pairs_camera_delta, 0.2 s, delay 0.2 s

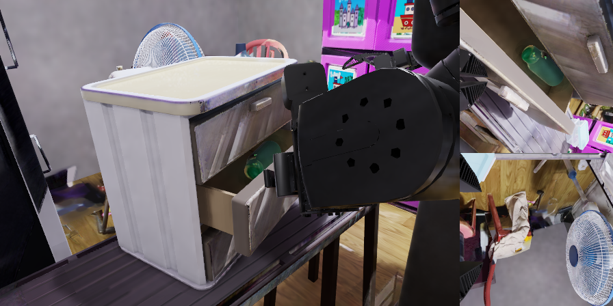R 368 -228 1011, -82 21 52, -23 -97 3, 80. L 101 51 521, 3 20 98, 100 -7 -2, 5. Camera 457, -7 -91 -40

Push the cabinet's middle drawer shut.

R: position x=+0 y=+0 z=+0 rotation rx=+0.0 ry=+0.0 rz=+0.0 grip=+1 | L: position x=-21 y=-7 z=+14 rotation rx=+0.3 ry=-0.1 rz=+0.2 grip=-1
